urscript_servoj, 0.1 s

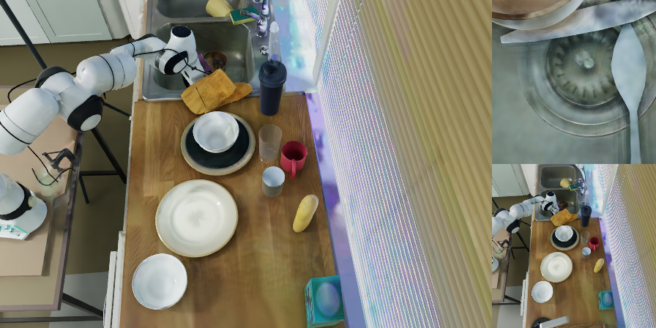R joints 36 68 12 -53 -12 123 63, 572 532 -139, -2 3 -100, 48 -88 -3, 60. Camera 715 -569 1207, 4 47 -88, 100 -8 0
servoj([0.6272, 1.1925, 0.2066, -0.9307, -0.2157, 2.1496, 1.1068])
rq_move(62)

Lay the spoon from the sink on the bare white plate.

servoj([0.6282, 1.1917, 0.2025, -0.9350, -0.2156, 2.1687, 1.1118])
rq_move(61)
